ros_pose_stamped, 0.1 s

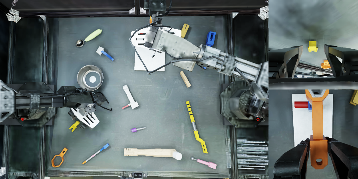R 233 -60 213, 37 -1 -93, 0 -100 1, 22. L -78 267 24, -42 41 -81, -70 -72 0, 40. Camera 1 -7 855, 8 2 -100, 0 -100 -2
right_pose: {position: {x: 0.2328, y: -0.0603, z: 0.2126}, orientation: {x: 0.982, y: -0.001, z: 0.190, w: 0.006}}
right_gripper: {position: 0.0218}
left_pose: {position: {x: -0.0783, y: 0.2673, z: 0.0236}, orientation: {x: -0.881, y: 0.358, z: 0.286, w: 0.115}}
left_gripper: {position: 0.0398}

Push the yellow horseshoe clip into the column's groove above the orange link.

right_pose: {position: {x: 0.2329, y: -0.0600, z: 0.2127}, orientation: {x: 0.982, y: 0.000, z: 0.190, w: 0.006}}
right_gripper: {position: 0.0000}
left_pose: {position: {x: -0.0799, y: 0.2709, z: 0.0156}, orientation: {x: -0.881, y: 0.357, z: 0.288, w: 0.118}}
left_gripper: {position: 0.0404}
